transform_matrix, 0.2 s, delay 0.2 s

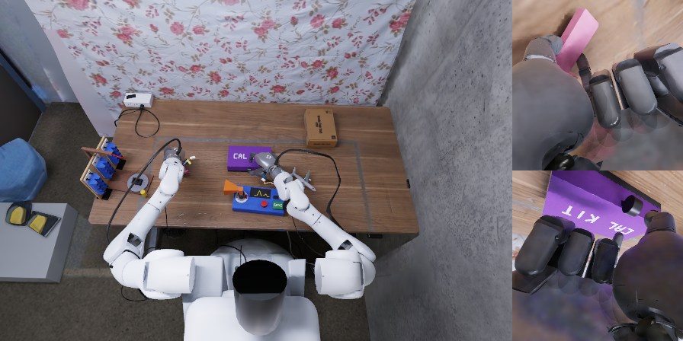R 549 13 100, 17 34 -93, -99 4 -17, 38, tips -60 -140 229, -58 -188 232, -21 -142 134, -1 -145 130, 17 -145 120. L 569 357 41, -14 41 -90, 95 31 0, 23, tips -75 151 214, -76 186 216, -35 150 115, -16 152 116, 7 158 114. Camera -142 16 1306, 49 -2 -87, 0 -100 2
right matrix: 0.017 -0.985 0.171 0.549 -0.940 0.042 0.339 0.013 -0.341 -0.167 -0.925 0.100; gripper: 0.038; thumb: -0.060 -0.140 0.229; index: -0.058 -0.188 0.232; middle: -0.021 -0.142 0.134; ring: -0.001 -0.145 0.130; little: 0.017 -0.145 0.120
left matrix: -0.277 0.951 -0.136 0.569 0.857 0.308 0.412 0.357 0.434 -0.003 -0.901 0.041; gripper: 0.023; thumb: -0.075 0.151 0.214; index: -0.076 0.186 0.216; middle: -0.035 0.150 0.115; ring: -0.016 0.152 0.116; little: 0.007 0.158 0.114

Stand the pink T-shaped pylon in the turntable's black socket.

right gripper: 0.041; thumb: -0.060 -0.141 0.229; little: 0.017 -0.146 0.120
left matrix: -0.282 0.950 -0.131 0.571 0.856 0.311 0.412 0.360 0.432 0.004 -0.902 0.045; gripper: 0.000; little: 0.007 0.158 0.113
